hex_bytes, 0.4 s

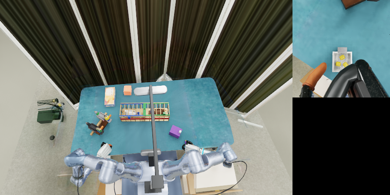R 315 1320 324, -3 94 33, -100 0 -8, 33, tips -38 92 117, -59 120 140, -43 77 79, -57 76 66, -73 78 57. L -364 1300 294, -23 92 31, 80 0 60, 56, tips 16 86 129, 34 138 143, 30 84 80, 44 81 69, 59 84 56. Camera 1354, -2 86 51, 100 2 0

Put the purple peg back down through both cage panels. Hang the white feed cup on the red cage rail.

8008008008008008009D28008008008008008008008008008008008008008008007FC7FC81580680A803787800800800800800800800800800800800800800800800
